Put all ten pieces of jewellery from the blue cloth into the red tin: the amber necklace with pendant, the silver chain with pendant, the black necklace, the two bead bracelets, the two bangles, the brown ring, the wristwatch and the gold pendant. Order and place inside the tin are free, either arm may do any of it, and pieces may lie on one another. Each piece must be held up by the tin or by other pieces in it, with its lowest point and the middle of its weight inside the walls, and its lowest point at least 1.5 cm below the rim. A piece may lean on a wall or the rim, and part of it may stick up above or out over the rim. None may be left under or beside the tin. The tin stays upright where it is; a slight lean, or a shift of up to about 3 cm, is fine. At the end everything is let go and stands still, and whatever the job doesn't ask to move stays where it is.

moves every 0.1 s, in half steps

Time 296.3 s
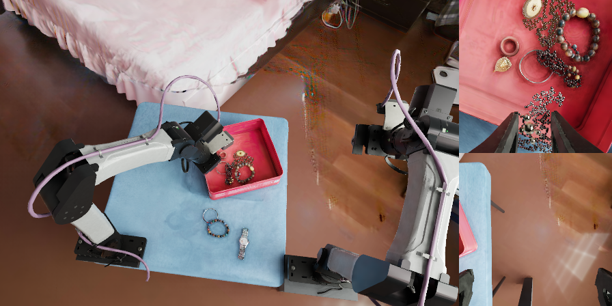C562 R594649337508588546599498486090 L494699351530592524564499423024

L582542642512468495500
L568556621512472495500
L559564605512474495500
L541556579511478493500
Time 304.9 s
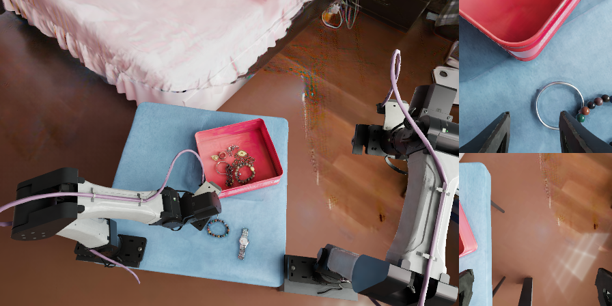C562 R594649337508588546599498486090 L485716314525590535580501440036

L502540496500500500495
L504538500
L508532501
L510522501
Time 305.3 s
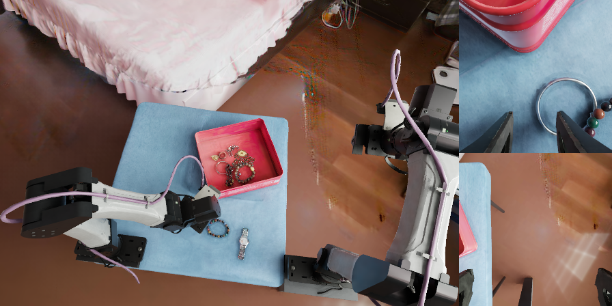C562 R594649337508588546599498486090 L485722314524591534580502440032

L508516501
L506512501
L504508500
L502506500
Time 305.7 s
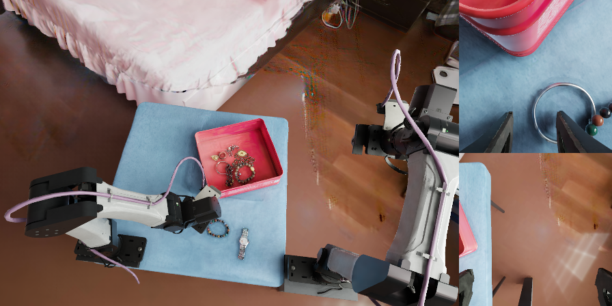C562 R594649337508588546599498486090 L486723314525590535580501440032

L500506500
L500508500
L498508498
L498508498
L498508498
L498506498
L498506498
L498506498
L498506498
L498506498
L498506498
L500506500
hold
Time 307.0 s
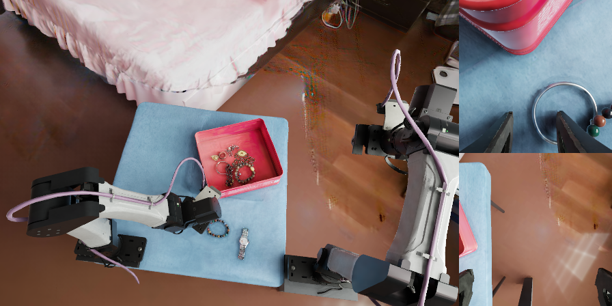C562 R594649337508588546599498486090 L485723314525591535580501440032

hold
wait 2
L500500500500500500495
L500500500500500500495
L500500500500500500494
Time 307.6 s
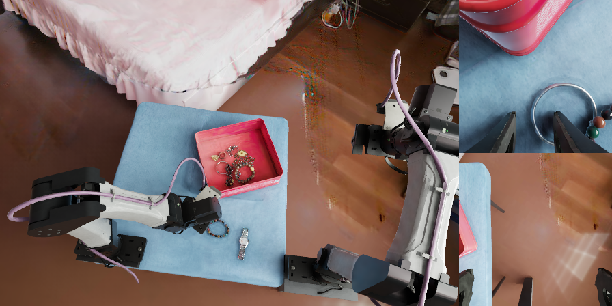C562 R594649337508588546599498486090 L486724314525590535580501440027

L498500500500500500494
L498500500500500500494
L498500500500500500494
L498500500500500500494
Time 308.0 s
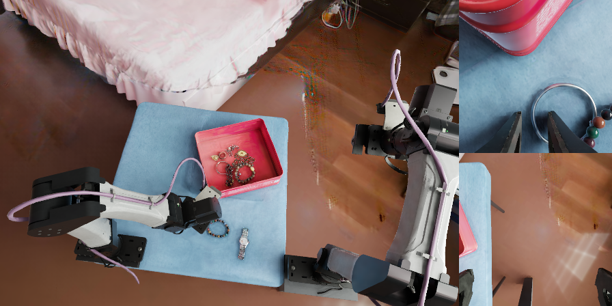C562 R594649337508588546599498486090 L486724314525590535580501440018

L498500500500500500494
L500500500500500500494
L500500498500500500495
L500500498500500500495
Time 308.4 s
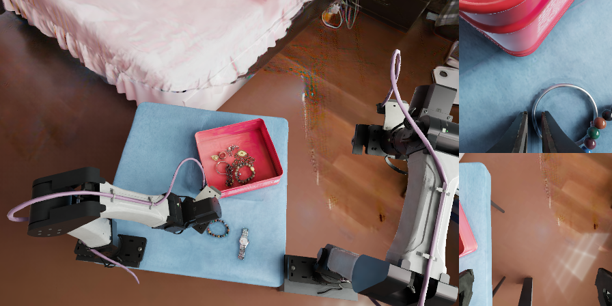C562 R594649337508588546599498486090 L486724314525590535580501440009

L500500498500500500495
L500500498500500500495
hold
hold
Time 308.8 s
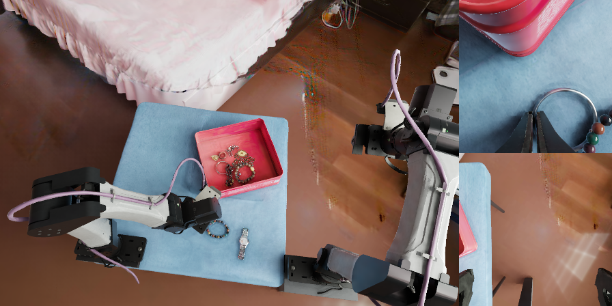C562 R594649337508588546599498486090 L486724314525590535580501440003

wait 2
L498486500498502500507
L498472500
L498430500
L504388500
L514356505
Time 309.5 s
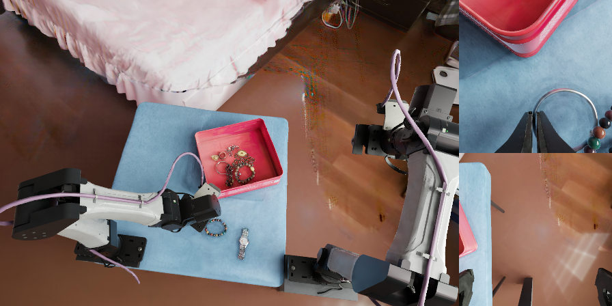C562 R594649337508588546599498486090 L486714314526590536580501440003

L511348509
L511386533497502506500
L515422559497502512500
L536462595495502512500
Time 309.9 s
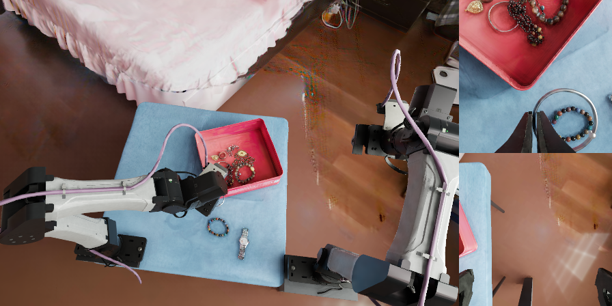C562 R594649337508588546599498486090 L492695322527588538582499443003

L560486615495508510500
L579500630495510506500
L590502635496512500500
L598510634498514496500
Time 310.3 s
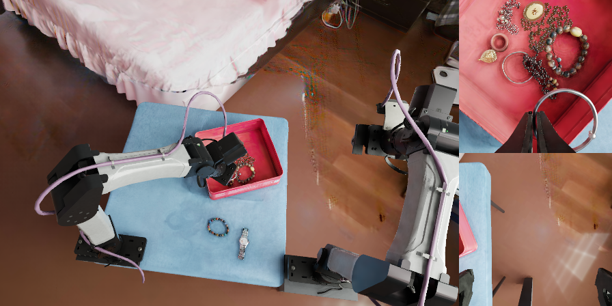C562 R594649337508588546599498486090 L501697341521591536583503444003

L598522636499514494500
L591540627499512494500
L587554621499512494500
L571560598501510492500
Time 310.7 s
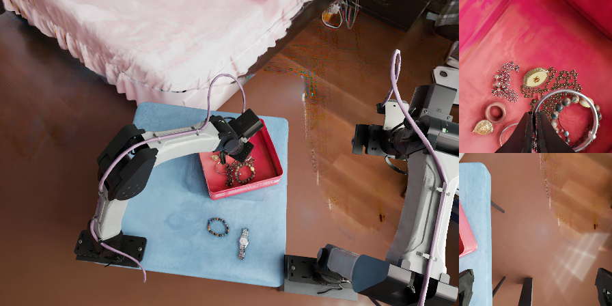C562 R594649337508588546599498486090 L515707364520592535582504443003

L561562581501510492500
L547552556501508492500
L542542545503508490500
L535526533503506490500
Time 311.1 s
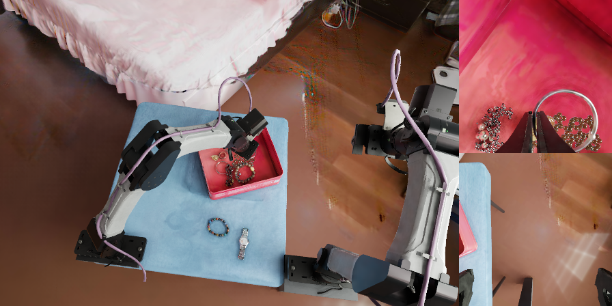C562 R594649337508588546599498486090 L520719371520592534581504442003

L528518528503506490500
L524510526503506490500
L520510522501504492500
L516510519499504494500
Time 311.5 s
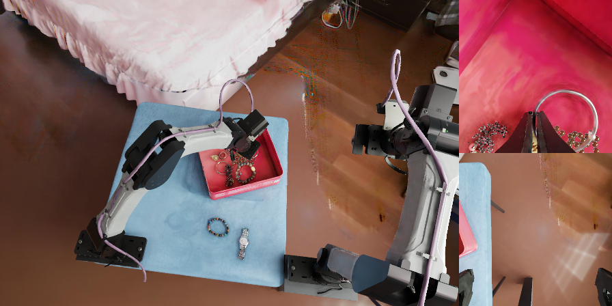C562 R594649337508588546599498486090 L522720373522591535581503441003

L513512515499504494500
L511514513499504494500
L509516513498504496500
L507518509
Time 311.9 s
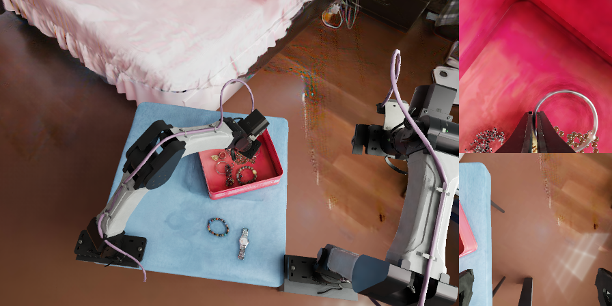C562 R594649337508588546599498486090 L523721373523590536581503441003

L505516510
L505516510
L505516510
L505516510
L505516508
L503516506
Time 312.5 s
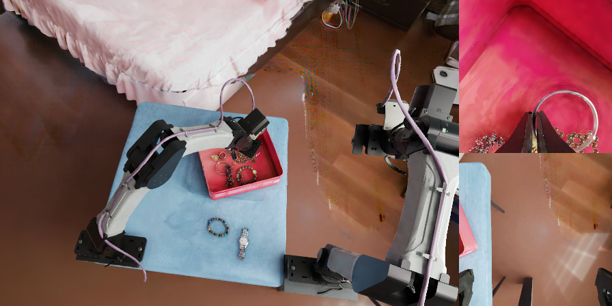C562 R594649337508588546599498486090 L523721374524590536580502440003

L500516504
L498516504
L498516504
L498516504
L498514504
L498516504
L498514502
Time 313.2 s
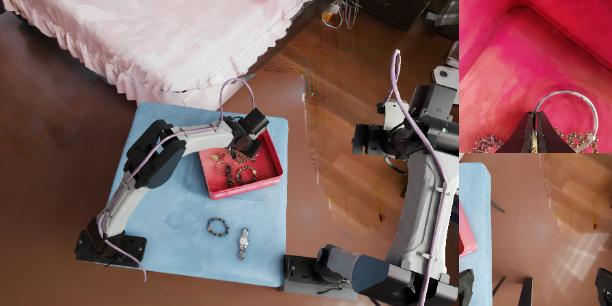C562 R594649337508588546599498486090 L523721374525590535580501440003

L498516502
L498514502
L498514502
L498514502
L498514502
L498514502
L496514500
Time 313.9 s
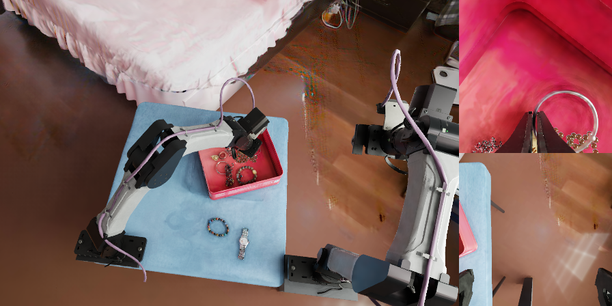C562 R594649337508588546599498486090 L524721375526590535580501440003

L496514498
L494514499
L494514499
R489504493498500500466 L494504499498500502540
R477506486498498500466 L494492499498500502540
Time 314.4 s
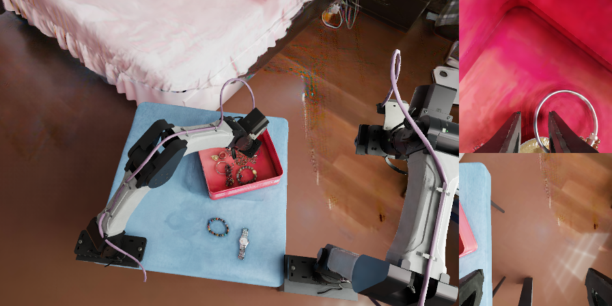C562 R593649337508588546599499486066 L524722375525590534580501440031

R447520466494498501481 L496484498498500500525
R419532447492496501500 L498474498
R396550429486496501500 L498462498
R389562417482498502500 L496448496
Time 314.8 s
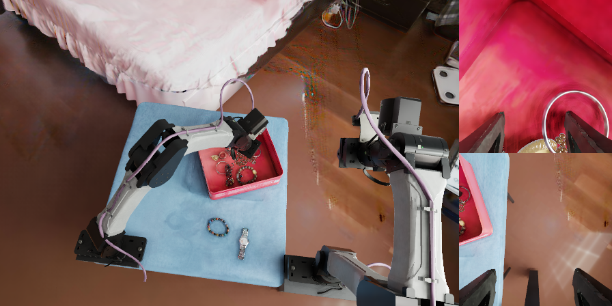C562 R578655330502590543600499495056 L523723375524591534580501440045

R390578415476502500500 L481412494502498498500
R394586415472504500500 L469378493
R401592418470508499500 L443336489504492496500
R405594422472510496500 L425306488507488491500
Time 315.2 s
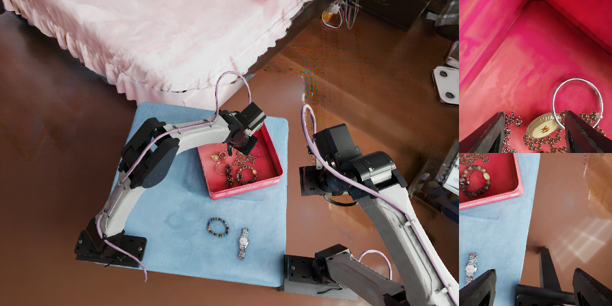C562 R559667318498595531600500505056 L519716374522592532581502441045

R407596426474510496500 L400306480507482491500
R408598432474510496500 L383324474505480494500
R407604440476510496500 L369348469502476498500
R403606442478508498500 L363366466502474500500
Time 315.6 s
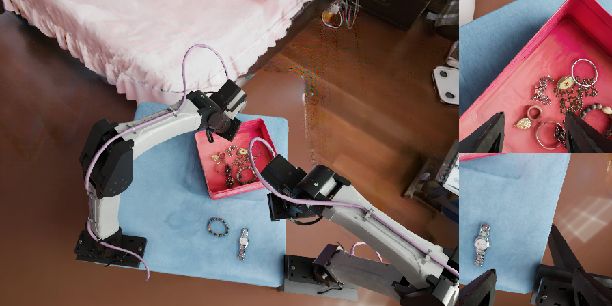C562 R540685304501599513599497511056 L502688373523590537586500449045

R401610444480506500500 L354376462502472500500
R399612446480506504500 L348380459502470500500
R410606453484506505500 L344386459504470500500
R418600459486506505500 L342392457504470500500
